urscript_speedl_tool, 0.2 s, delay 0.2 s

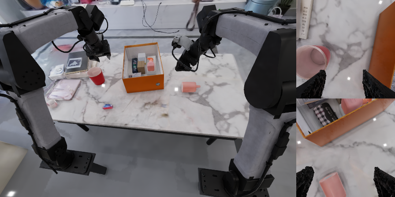R 121 403 481, -43 84 32, 48 -8 87, 86. L -263 398 548, -7 94 35, 98 -1 21, 54. Camera 552, -7 81 58, 100 8 0

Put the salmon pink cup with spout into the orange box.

speedl(in_tool([-0.104, -0.016, 0.034, 0.23, -0.05, -0.31]), a=5) # right
rq_move(20) # right
speedl(in_tool([0.000, 0.000, 0.000, 0.00, 0.00, 0.00]), a=5) # left
rq_move(108) # left
